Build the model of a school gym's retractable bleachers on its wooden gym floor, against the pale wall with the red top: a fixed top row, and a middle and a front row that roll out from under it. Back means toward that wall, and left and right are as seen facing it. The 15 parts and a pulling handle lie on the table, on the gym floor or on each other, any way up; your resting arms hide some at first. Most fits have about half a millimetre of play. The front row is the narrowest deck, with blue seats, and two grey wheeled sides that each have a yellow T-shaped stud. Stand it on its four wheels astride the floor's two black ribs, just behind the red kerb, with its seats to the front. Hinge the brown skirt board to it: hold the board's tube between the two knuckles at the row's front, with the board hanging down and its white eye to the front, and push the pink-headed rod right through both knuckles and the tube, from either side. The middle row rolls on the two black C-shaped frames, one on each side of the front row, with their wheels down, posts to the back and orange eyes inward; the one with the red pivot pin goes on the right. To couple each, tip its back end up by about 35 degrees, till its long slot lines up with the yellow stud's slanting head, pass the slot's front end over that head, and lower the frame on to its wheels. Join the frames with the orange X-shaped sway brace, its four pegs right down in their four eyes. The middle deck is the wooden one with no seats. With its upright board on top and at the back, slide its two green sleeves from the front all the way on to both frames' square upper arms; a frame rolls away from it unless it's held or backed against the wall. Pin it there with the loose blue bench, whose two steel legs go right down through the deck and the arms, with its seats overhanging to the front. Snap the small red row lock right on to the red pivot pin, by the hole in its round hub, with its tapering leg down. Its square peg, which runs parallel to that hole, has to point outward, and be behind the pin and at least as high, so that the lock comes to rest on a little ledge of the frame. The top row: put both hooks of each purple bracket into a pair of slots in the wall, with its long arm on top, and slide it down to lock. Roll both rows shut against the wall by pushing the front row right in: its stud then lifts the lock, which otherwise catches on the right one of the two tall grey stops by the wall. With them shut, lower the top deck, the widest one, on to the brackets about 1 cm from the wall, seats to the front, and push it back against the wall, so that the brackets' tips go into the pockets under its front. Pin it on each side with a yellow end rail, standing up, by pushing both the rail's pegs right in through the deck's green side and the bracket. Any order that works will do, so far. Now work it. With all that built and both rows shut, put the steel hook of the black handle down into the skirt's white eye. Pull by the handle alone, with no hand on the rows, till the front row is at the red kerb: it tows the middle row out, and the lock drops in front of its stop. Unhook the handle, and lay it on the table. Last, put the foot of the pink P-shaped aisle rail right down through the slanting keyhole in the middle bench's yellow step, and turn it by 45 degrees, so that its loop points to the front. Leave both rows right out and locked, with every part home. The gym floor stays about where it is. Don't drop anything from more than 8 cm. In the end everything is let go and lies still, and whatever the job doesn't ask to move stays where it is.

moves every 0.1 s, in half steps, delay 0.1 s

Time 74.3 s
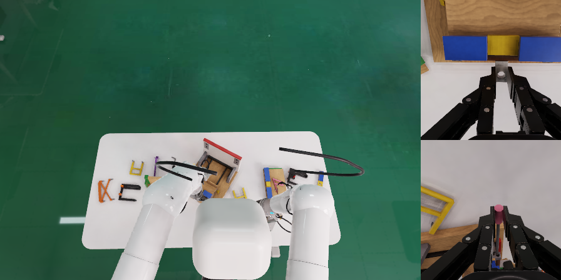C561 R533835330459591508449485415011e569689302 L490836350502600510586504448015e473693306

R486498508
R486500508
R488500507
R487500505
R486500508
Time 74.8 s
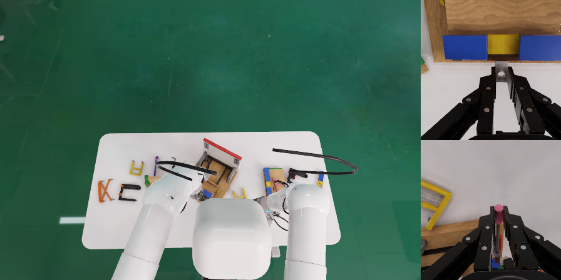C561 R530835332459591508449485415011e567690303 L490836351502600510586504448015e472693306

R488500507
R488500507
R488500507
R488500507
R488500507
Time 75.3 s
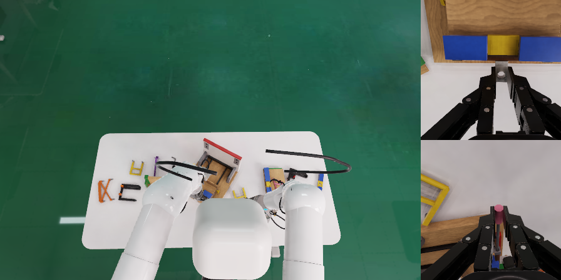C561 R527835334459591508449485415011e564690303 L490836351502600510586504448015e472693306

R486500508
R488500507
R488500507
R488500507
R488500507
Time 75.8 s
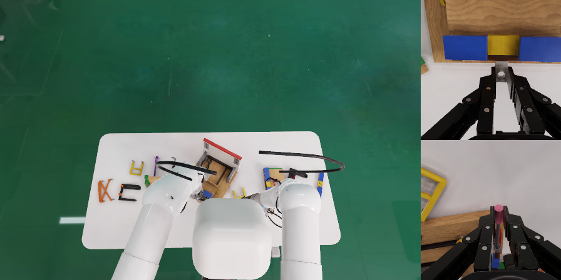C561 R524835335459591508449485415011e562691304 L490836351502600510586504448015e472693306

R488498507
R488498507
R488500507
R486500508
R485498509
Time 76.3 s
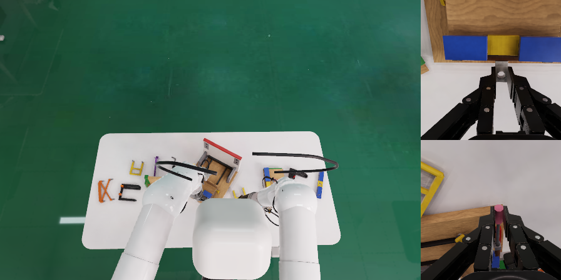C561 R522835337460591508449485415011e559691304 L490836351502600510586504448015e472693306

R486498508
R485498509
R483498510
R483498510e475506501
R483498510e472506500
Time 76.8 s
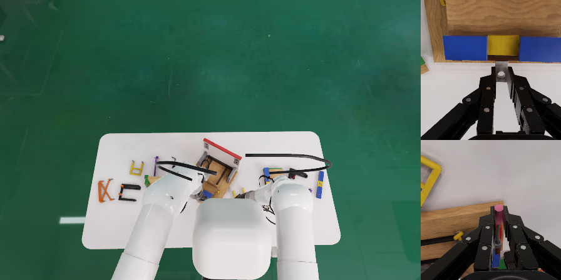C561 R520835338460591508449485415010e557692304 L490836351502600510586504448015e472693306

R479498512
R481496511
R483496510
R481496511
R481496511
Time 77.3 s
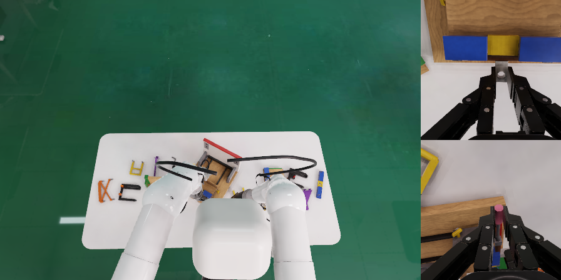C561 R517835340460591508449485415010e552693304 L490836351502600510586504448015e472693306

R479496512
R479496512
R481496511e474508499
R481496511e474508499
R478496513
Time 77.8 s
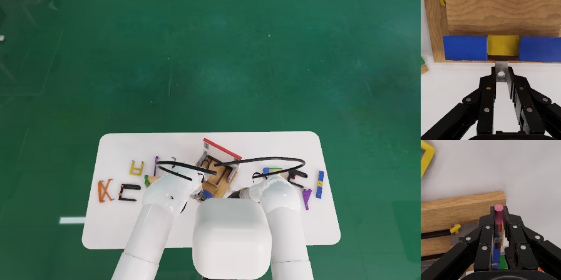C561 R514835341460591508449485415010e549695304 L490836351502600510585504448015e472693306

R481496511
R483496510
R483496510
R483496510
R483496510
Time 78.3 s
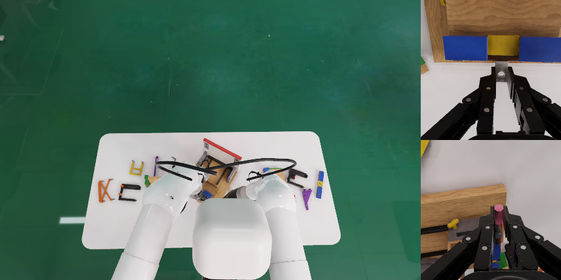C561 R512835343460591508449485415010e546696304 L490836351502600510585504448015e472693306

R483496510e477510497
R481496511e477510497
R478496513
R481496511
R483496510
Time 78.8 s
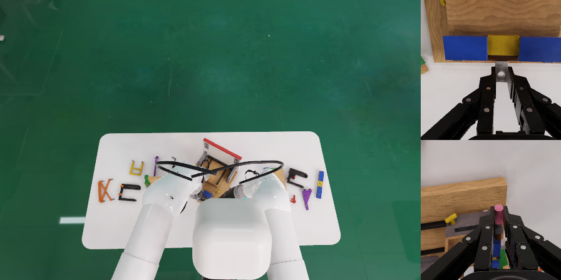C561 R509835344460591508449485415010e543698304 L490836351502600510585504448015e472693306

R483496510
R486496508
R490496506
R493496504
R493496504
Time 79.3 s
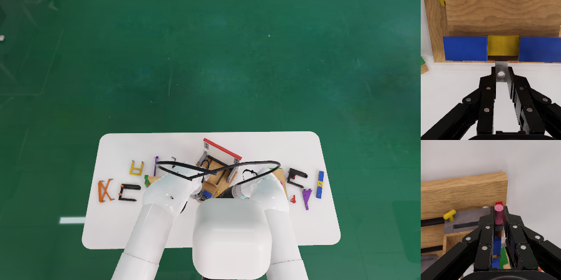C561 R508835345460591508449485415011e542697303 L490836351502600510586504448015e472693306

R493496504
R493496504
R495496503
R495496503
R495496503
R498498504503500498490
R499498503509500495490
R498498501510500494490
R500500500509500492490
R498500501504500495490
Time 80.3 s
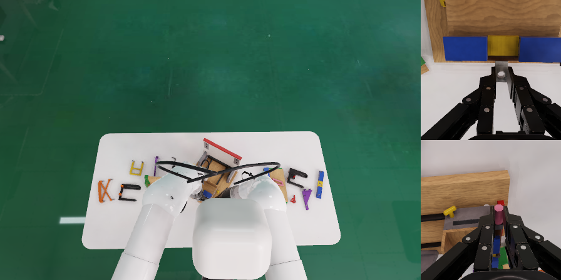C561 R507835346463592514449492414011e539694303 L490836351502600510586504448015e472692306

R494500501
R497502502
R497502502
R500500500
hold
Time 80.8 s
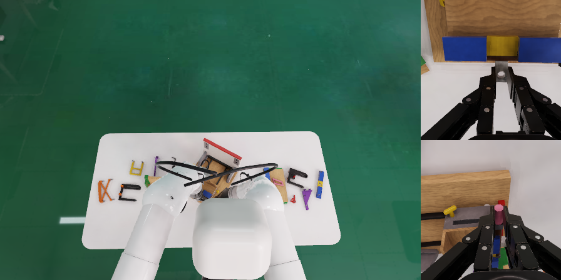C561 R507835346464592514449493414011e538693303 L490836351501600510585504448015e472692306

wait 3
R497500495 L498500497
R493500492 L496498493
R493500492 L496498493
R496500498
hold
hold
